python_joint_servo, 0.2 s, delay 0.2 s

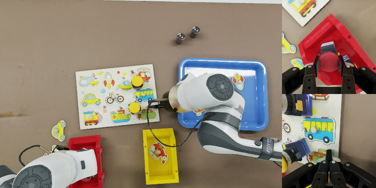R joints -47 73 83 -119 -66 126 58, 496 -65 19, -5 42 -91, 10 -90 -43, 1. L joints -30 -23 -12 -154 -5 133 2, 317 188 87, 1 0 -100, -57 -82 -1, 40. Camera 423 -11 867, 14 0 -99, 0 -100 1
right.servo_j([-0.827, 1.283, 1.445, -2.075, -1.147, 2.193, 1.012])
right.gripper.move(0.001)
left.servo_j([-0.525, -0.397, -0.209, -2.684, -0.081, 2.321, 0.031])
left.gripper.move(0.040)

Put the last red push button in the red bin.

right.servo_j([-0.813, 1.290, 1.413, -2.073, -1.175, 2.215, 1.017])
right.gripper.move(0.000)
left.servo_j([-0.520, -0.360, -0.218, -2.676, -0.091, 2.342, 0.029])
left.gripper.move(0.000)
